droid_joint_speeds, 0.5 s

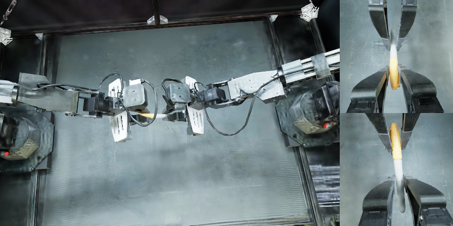R joints 0 -3 34 -5 7 4, -1 1 169, 0 78 -63, 100 1 1, 10. L joints -3 -11 33 14 25 -18, -3 52 191, 6 -68 -73, -100 -7 -1, 12. Camera -235 3 863, 33 -2 -94, -9 -100 -1

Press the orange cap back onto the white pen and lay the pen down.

[-0.01, 0.00, 0.00, 0.14, 0.00, -0.13, 1.00, 0.00, 0.02, 0.01, -0.02, 0.02, 0.02, 1.00]
